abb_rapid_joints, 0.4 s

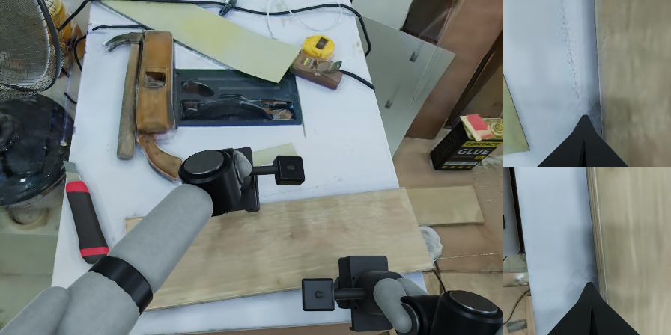R joints -36 60 -69 -113 -2 31 -26, 383 -153 22, 26 27 -93, 97 -5 26, 0. L joints -40 2 -47 -55 -25 28 -60, 551 -19 22, 7 -27 -96, -100 0 -7, 0. Camera 240 59 713, 47 -12 -87, -8 -99 9
T_ROB_R: MoveAbsJ [-35.7,60.2,-69.5,-113.5,-1.7,30.9,-26.5], vmax, fine, tool0;
T_ROB_R: g_MoveTo 0.0;
T_ROB_L: MoveAbsJ [-40.0,1.7,-46.9,-54.9,-25.1,27.7,-59.8], vmax, fine, tool0;
T_ROB_L: g_MoveTo 0.0;

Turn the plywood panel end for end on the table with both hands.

T_ROB_R: MoveAbsJ [-34.9,59.3,-69.4,-112.3,-2.5,30.4,-26.1], vmax, fine, tool0;
T_ROB_L: MoveAbsJ [-39.3,0.9,-46.3,-53.6,-25.9,26.8,-59.0], vmax, fine, tool0;
